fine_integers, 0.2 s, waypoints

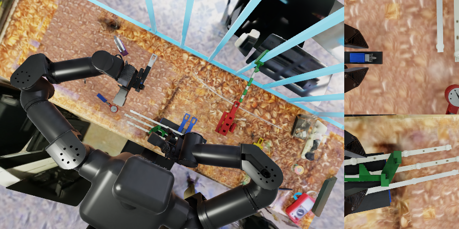R 157 0 55, 6 32 -95, 100 -7 4, 54. L 321 268 54, 1 0 -100, -8 100 0, 34. Camera 295 32 996, -1 -1 -100, 52 -86 0
15675,10,5467,-21294,-19980,-3905,5443,32114,26753,5412,-1290,31333,57,3427

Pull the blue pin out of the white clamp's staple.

15593,166,4978,-21313,-19965,-3877,5434,32164,26665,5124,-1302,31341,66,3400
